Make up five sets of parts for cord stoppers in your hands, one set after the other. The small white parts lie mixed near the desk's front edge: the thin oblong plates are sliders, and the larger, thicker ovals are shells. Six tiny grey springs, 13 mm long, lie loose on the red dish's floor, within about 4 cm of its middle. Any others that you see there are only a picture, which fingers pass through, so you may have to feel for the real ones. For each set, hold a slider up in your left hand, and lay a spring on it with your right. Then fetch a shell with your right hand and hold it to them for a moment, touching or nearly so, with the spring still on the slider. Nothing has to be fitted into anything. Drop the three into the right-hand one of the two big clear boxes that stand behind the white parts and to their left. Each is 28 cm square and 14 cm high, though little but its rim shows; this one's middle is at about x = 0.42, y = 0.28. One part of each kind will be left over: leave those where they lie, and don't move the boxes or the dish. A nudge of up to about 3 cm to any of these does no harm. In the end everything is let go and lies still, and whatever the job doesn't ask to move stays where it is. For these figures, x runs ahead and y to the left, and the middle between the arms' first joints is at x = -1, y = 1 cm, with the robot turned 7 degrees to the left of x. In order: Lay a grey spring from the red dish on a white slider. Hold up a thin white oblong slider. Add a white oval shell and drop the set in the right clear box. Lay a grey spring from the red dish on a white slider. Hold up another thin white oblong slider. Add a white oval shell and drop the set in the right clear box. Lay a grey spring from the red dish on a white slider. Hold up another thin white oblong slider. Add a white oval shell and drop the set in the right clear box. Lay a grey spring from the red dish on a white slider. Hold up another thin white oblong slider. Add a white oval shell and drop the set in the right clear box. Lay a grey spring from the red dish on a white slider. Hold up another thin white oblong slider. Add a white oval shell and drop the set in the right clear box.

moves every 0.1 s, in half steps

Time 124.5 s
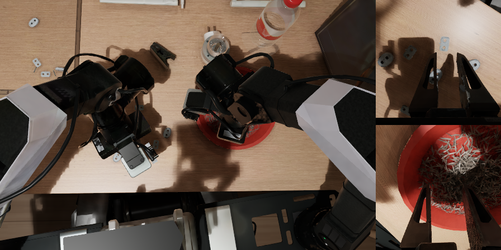C581 R538704279499600498526503597033 L491704261526587457414500448021

R508514499 L503514494
R504514501 L503514496
R504516501 L501516496
R504518499 L501516496
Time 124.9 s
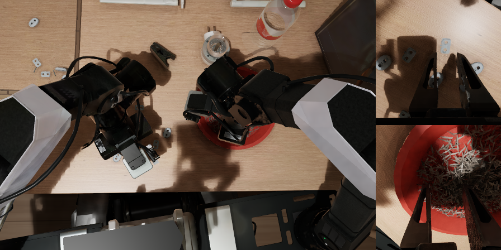C581 R538706279499600498526502597033 L491706261526587457414500449021

R504518501 L501516496
R504512501 L500512498
R504504501 L500506498
hold
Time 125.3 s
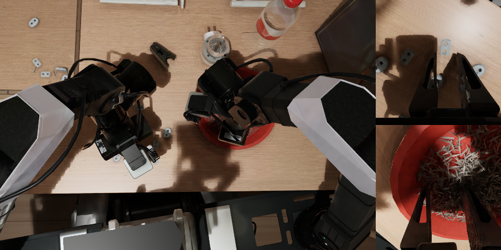C581 R539708278499600498526503597033 L491708261526587457414500449021

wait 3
R501498504
R503498508
R503504506
R501508504
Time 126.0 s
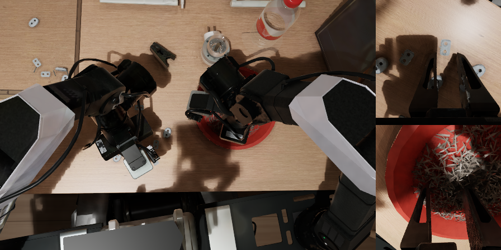C581 R539708279499600498526502597033 L491708261525587457414500449021

R500512502
R500516500
R500516498
R500500500
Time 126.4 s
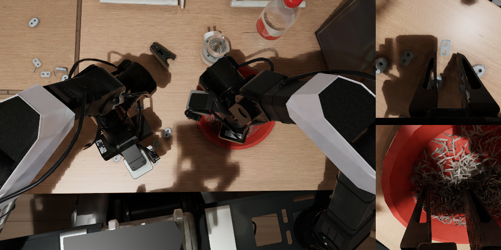C581 R539709280499600498526502597033 L491708261525587457414500449021

hold
hold
hold
R500504500 L501506496500502500500
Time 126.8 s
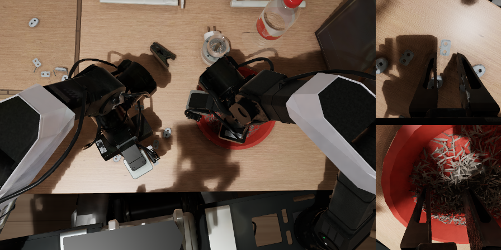C581 R539709280499600498526502597033 L491708261525587457414500449021

L503514490
L502516488
L502516488
L501508492
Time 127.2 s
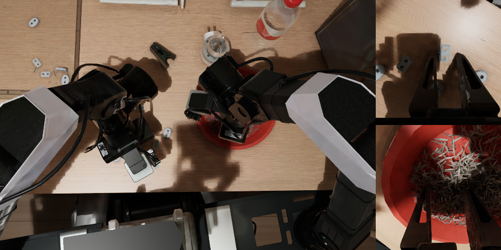C581 R539709280499600498526502597033 L492710259525587457413501450021

R500502500500500500495 L501506494498502500495
R500502500500500500495 L501506494498502500495
R500502500500500500491 L501506496498500502491
R500502498500500500491 L500506498500500500492
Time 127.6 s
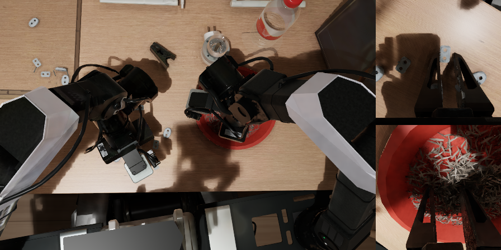C581 R539709281500600499526501597025 L492710259525587457413500451013

R501502496500500502491 L502506498500500500493
R501502496500500502491 L502506498500500500495
R501502496498500500491 L502506500500500500495
R501502496498500500492 L502506500500500500495
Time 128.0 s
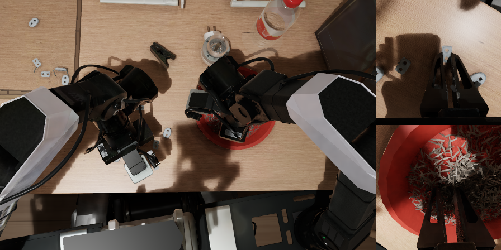C581 R539709280499600499526501597013 L492710259525586457413501451008

R501502496500500500493 L500506500500500500495
R500502498500500500495 L500506500500500500506
R502502498500500500495 L500506500
R502502498500500500495 L502506500
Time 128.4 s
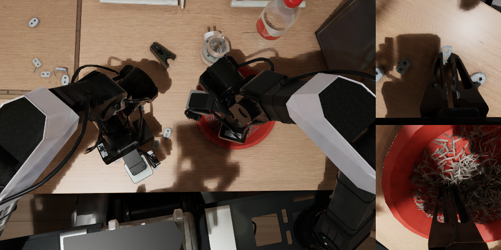C581 R539709280498600498526502597001 L492710259525586457413501451008

L500506500
L500506500
L502506500
L500506500
R502494500500500498506 L500494500
R502486500 L500482500
R500486502 L500484500
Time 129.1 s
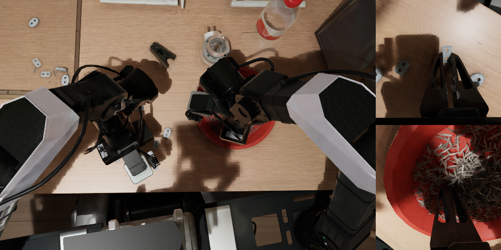C581 R540709279500600497526503597000 L491709258525586456413500451008

R495488505 L502488502
R497492506 L502492502
R497492504 L502494502
R497492504 L502494502
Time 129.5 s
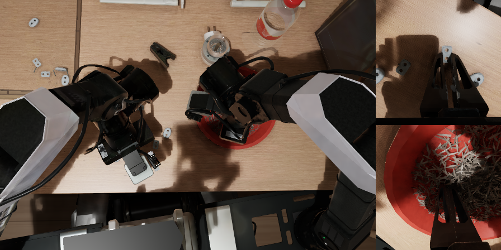C581 R540709279500600497526503597000 L492709258525586456413500451008

R497492504 L500494502
R497494504 L500496502
hold
hold
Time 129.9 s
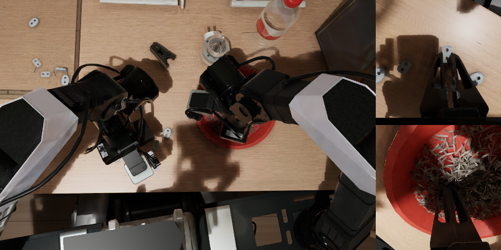C581 R539708280499600498526502597000 L492708258525586456413500451008

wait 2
R506500499500500500530
R511500495498500500530
R515502494498500500519
R517502492
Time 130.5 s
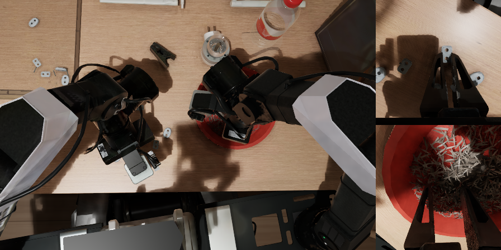C581 R541708280500600498526502597029 L492708258525586456413500451008

R517502490
R515502492
R513502494
R509506495
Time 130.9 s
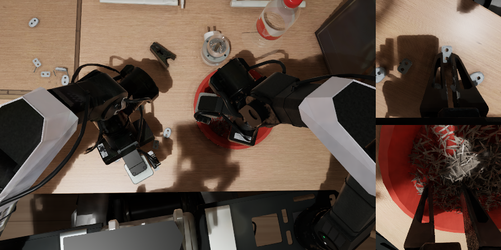C581 R544708278500600498526502597029 L492708258525586456413500451008

R504512499
R502514498
R503516496
R503518494
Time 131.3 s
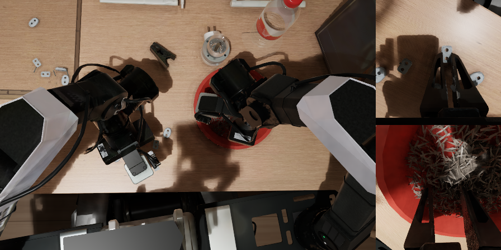C581 R544709279499600499526501597029 L492708258525586456413500451008

R503518496
R500500500500500500500
hold
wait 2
R500502498500500500495
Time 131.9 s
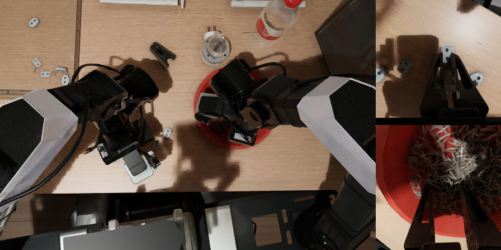C581 R544709279499600499526501597028 L492708258525586456413500451008

R500502498500500500495
R500502498500500500491
R500502498500500500491
R500502498498500500491
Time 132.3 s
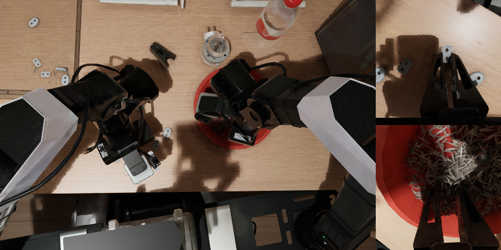C581 R544709279499600500526501597017 L492708258525586456413500451008

R500502498498500500491
R500502500500500500493
R500500500500500500494
R500500500500500500495
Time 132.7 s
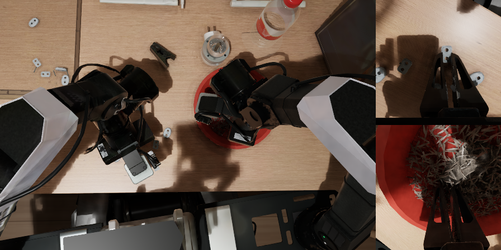C581 R544709279499600499526501597005 L492708258525586456413500451008

R500502500500500500495
R500492500
R500484502
R499486504
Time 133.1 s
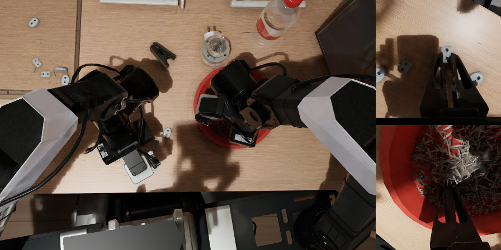C581 R544709278499600498526502597000 L492708258525586456413500451008

R497490506
R499494504
R500494502
R500494502
R500496502
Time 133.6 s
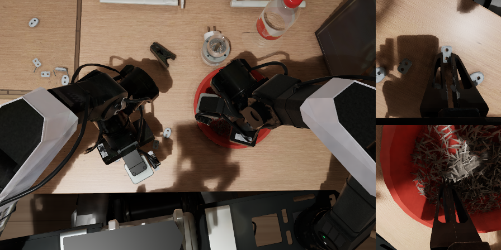C581 R544708278499600498526502597000 L492708258525586456413500451008

R500496502
hold
R494498503500498500532
R487500504498498500532
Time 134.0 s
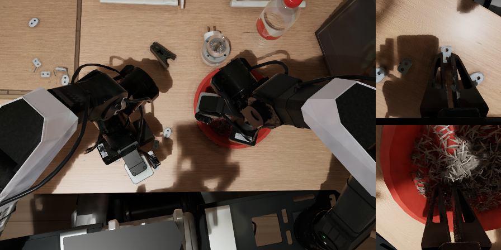C581 R543707279499600499526502597018 L492708258525586456413500451008

R483502504498496500522
R484504502498496500505
R484504502498496500500
R486502502
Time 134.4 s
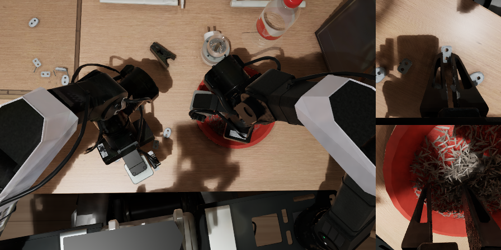C581 R541707280499600498524502597031 L492708258525586456413500451008

R484502502498496500500
R484504502498494498500
R484504502
R484504502496496499500
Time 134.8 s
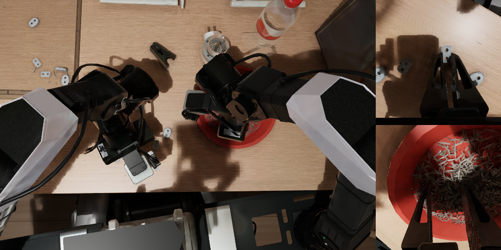C581 R538708281499600498521502598031 L492708258525586456413500451008

R490502501
R496508499
R500512498
R501516496
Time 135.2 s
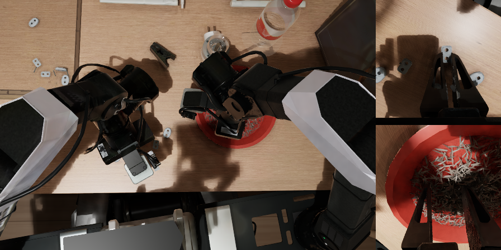C581 R537708281500600498521502598031 L492708258525586456413500451008

R501518496
R503518496
R503518496
R500500500500500500500
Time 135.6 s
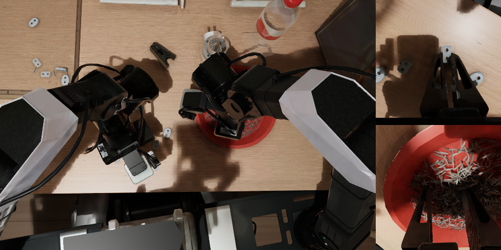C581 R537709281499600498521502598031 L492708258525586456413500451008

hold
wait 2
R500502498500500500495
R500502498500500500495
R500502498500500500491
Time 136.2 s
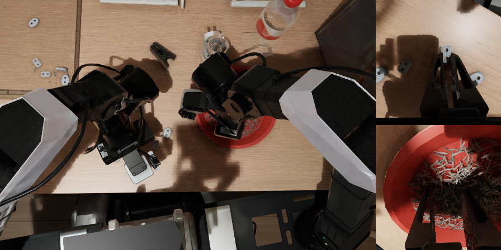C581 R537709281499600498521502598026 L492708258525586456413500451008

R500502500500500500491
R502502500500500500491
R502500498498500500491
R500500498498500500491
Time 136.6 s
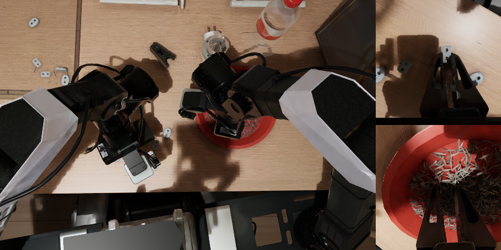C581 R536709282499600498521502598014 L492708258525586456413500451008

R500500498500500500493
R500500500500500500495
R500500500500500500495
R500500498500500500495
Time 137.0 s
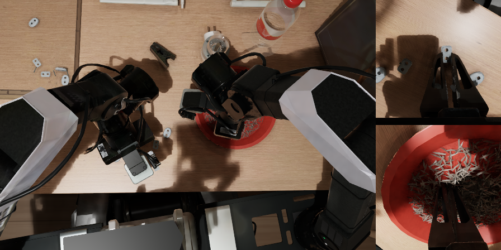C581 R536709281499600498521502598001 L492708258525586456413500451008

hold
R502492500
R502484500
R500486502
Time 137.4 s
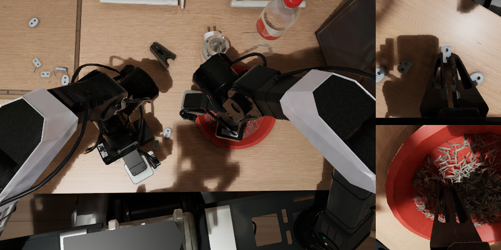C581 R537709280500600496520504598000 L492708258525586456413500451008

R495490505
R495494505
R497496504
R497496504
R497496506
R497496504
R497498504
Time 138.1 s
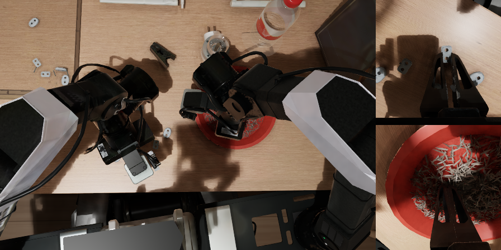C581 R537708281499600497521503598000 L492708258525586456413500451008

hold
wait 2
R494500503498508500534
R489500507498516500534
R487502508498518500523
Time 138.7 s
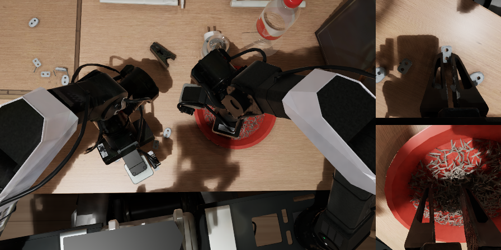C581 R535707282499600498527503596030 L492708258525586456413500451008

R489506507498518498505
R494504503498510498500
R498504500
R500508498
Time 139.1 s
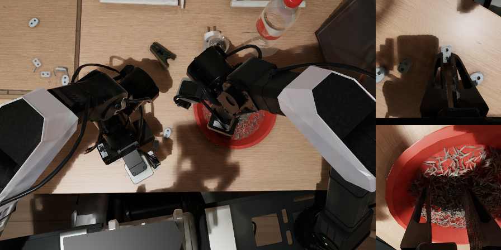C581 R534708283499600497533503594033 L492708258525586456413500451008

R500514498
R501516496
R503518496
R503518494
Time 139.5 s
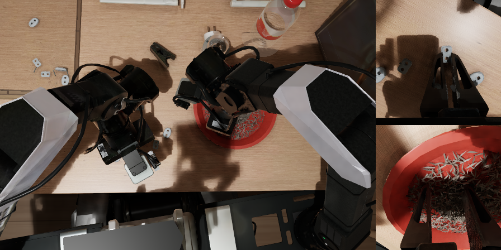C581 R534709284499600498533503594033 L492708258525586456413500451008

R503518496
R500500500500500500500
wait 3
R502502498500500500495
R500502498500500500495
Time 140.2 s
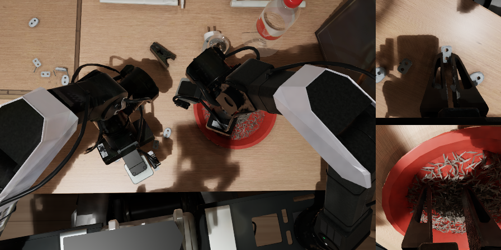C581 R534709284499600498533502594030 L492708258525586456413500451008

R500502498500500500491
R500502498498500500491
R500500498498500500491
R500500498500500500491
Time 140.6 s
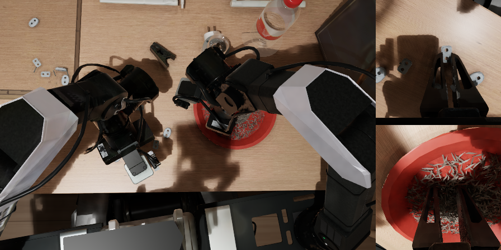C581 R534709284499600498533502594018 L492708258525586456413500451008

R500502498500500500491
R500502500500500500492
R500500498498500500494
R500500498500500500495
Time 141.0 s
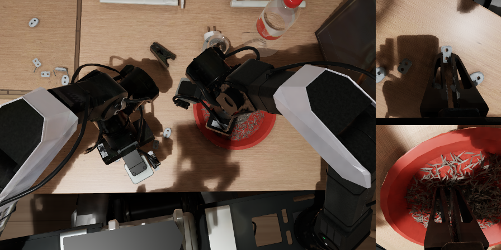C581 R534709284498600498533502594005 L492708258525586456413500451008

R500500500500500500495
hold
R502492500
R500484502
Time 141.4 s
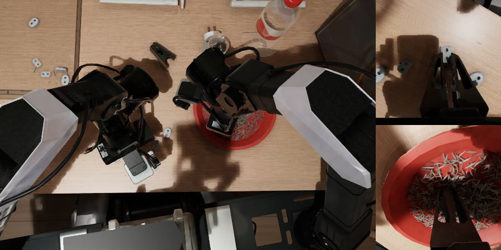C581 R534709283499600497533503594000 L492708258525586456413500451008

R500486502
R497490506
R497494504
R497494504
R497494504
R497494504
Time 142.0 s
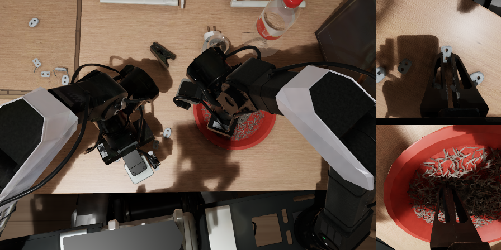C581 R534708283499600497533503594000 L492708258525586456413500451008

R497496504
hold
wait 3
R506500503500498500527
R511500506500494500527
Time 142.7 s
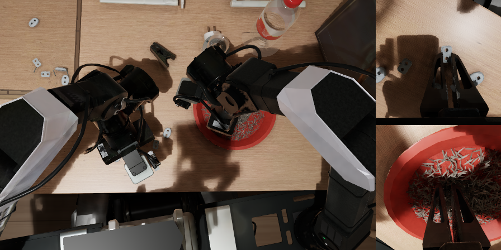C581 R534708284499600498532503595016 L492708258525586456413500451008

R513500508500494500518
R515502508500494498500
R515502508500494498500
R515502508500494500500
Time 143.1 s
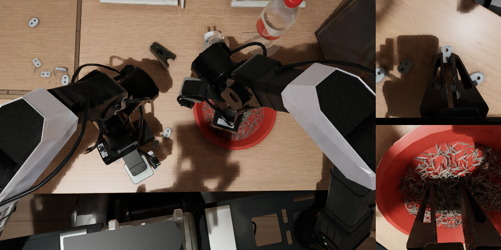C581 R536708285499600498527502596026 L492708258525586456413500451008

R517502508500494500500
R517502506498494500500
R517500506498494498500
R515500506500494500500
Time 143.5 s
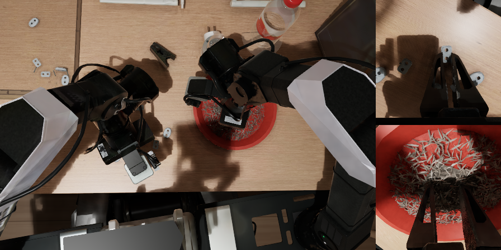C581 R539708286500600497523503597026 L492708258525586456413500451008

R513502506
R513502508500496500500
R513502506498494500500
R515502506498494500500
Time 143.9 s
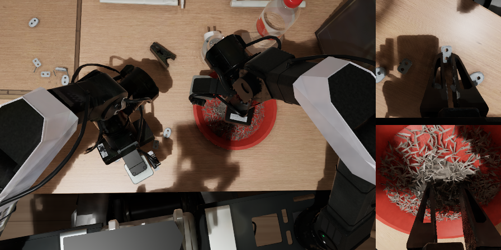C581 R541708288500600497519503598026 L492708258525586456413500451008

R515502506500494498500
R515502506500494498500
R515502508500494500500
R515502508500494500500
